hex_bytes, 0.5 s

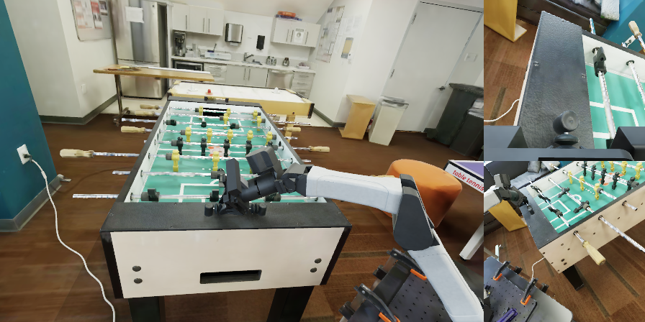R -5 461 553, -83 55 12, -13 -40 91, 30. Camera 607, 5 47 88, 99 -11 0

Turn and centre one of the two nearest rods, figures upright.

80780D80A7F57FC7FE4D2
